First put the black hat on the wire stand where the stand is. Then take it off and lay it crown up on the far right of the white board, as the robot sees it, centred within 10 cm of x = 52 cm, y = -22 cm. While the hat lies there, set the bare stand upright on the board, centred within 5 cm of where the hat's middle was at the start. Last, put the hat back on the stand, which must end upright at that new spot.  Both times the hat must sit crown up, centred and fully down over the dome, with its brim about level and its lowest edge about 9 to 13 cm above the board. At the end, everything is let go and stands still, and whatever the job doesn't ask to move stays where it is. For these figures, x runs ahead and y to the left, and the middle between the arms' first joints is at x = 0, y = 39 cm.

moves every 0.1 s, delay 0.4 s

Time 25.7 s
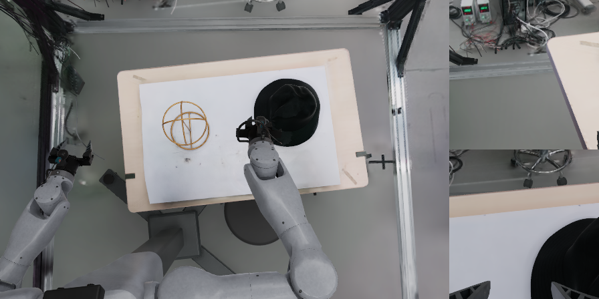C584 R537780308503572569600500496033e554697197 L370805289501559581600503496083e339749166

R535516505
R524512503500502500500
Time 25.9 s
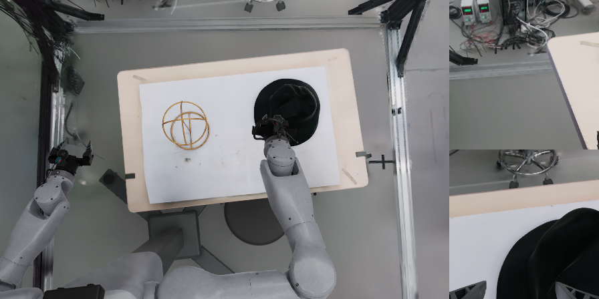C584 R550785311505571570600501492037e553699198 L370805289501559581600503496083e339749166

R511507502
R504504500
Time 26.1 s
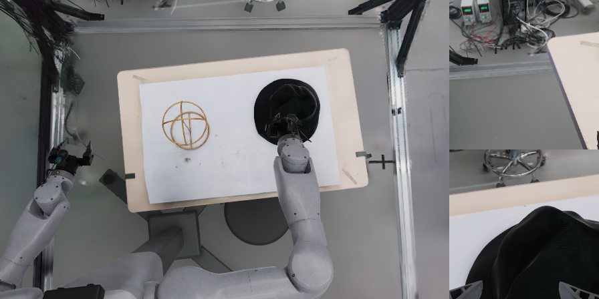C584 R561789312507571571599500490041e553702200 L370805289501559581600503496083e339749166

hold
hold
